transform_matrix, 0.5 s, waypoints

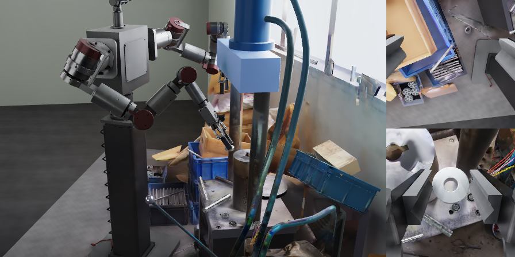R 509 -108 344, 55 10 -83, 18 -98 0, 38. L 323 459 408, 2 -2 -100, 1 -100 2, 82. Camera 936 -1740 1029, -32 88 -34, 94 34 0
right matrix: 0.814 0.180 0.552 0.509 0.151 -0.984 0.098 -0.108 0.560 0.004 -0.828 0.344; gripper: 0.038
left matrix: 1.000 0.014 0.024 0.323 0.015 -1.000 -0.024 0.459 0.024 0.024 -0.999 0.408; gripper: 0.082

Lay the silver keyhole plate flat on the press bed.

right matrix: 0.792 0.331 0.513 0.512 0.274 -0.944 0.186 -0.126 0.546 -0.007 -0.838 0.150; gripper: 0.026
left matrix: 1.000 0.012 0.025 0.323 0.013 -1.000 -0.023 0.459 0.025 0.024 -0.999 0.408
